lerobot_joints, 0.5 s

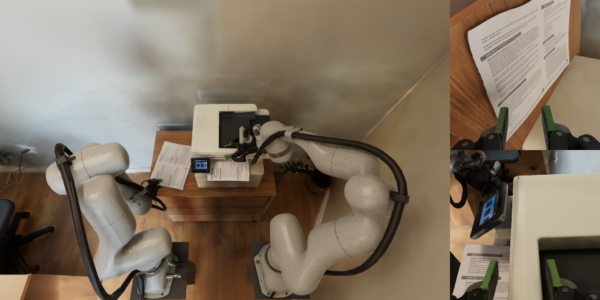R joints 100 -41 -95 -143 37 145 -116, 464 -52 316, 0 87 -49, 100 -1 -1, 55. L joints 22 31 6 -154 -125 121 90, 391 322 72, 71 -40 -59, 55 -21 81, 40. Camera -85 -31 1348, 48 -1 -88, 0 -100 1
{"right_j1.pos": 100.5, "right_j2.pos": -40.8, "right_j3.pos": -94.9, "right_j4.pos": -142.7, "right_j5.pos": 36.8, "right_j6.pos": 145.1, "right_j7.pos": -115.8, "right_grip.pos": 60, "left_j1.pos": 22.0, "left_j2.pos": 30.6, "left_j3.pos": 5.8, "left_j4.pos": -153.9, "left_j5.pos": -125.2, "left_j6.pos": 121.1, "left_j7.pos": 89.6, "left_grip.pos": 45}

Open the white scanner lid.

{"right_j1.pos": 101.4, "right_j2.pos": -40.7, "right_j3.pos": -95.6, "right_j4.pos": -142.1, "right_j5.pos": 35.9, "right_j6.pos": 145.3, "right_j7.pos": -115.5, "right_grip.pos": 61, "left_j1.pos": 22.7, "left_j2.pos": 27.9, "left_j3.pos": 6.4, "left_j4.pos": -154.9, "left_j5.pos": -122.5, "left_j6.pos": 121.3, "left_j7.pos": 87.1, "left_grip.pos": 44}
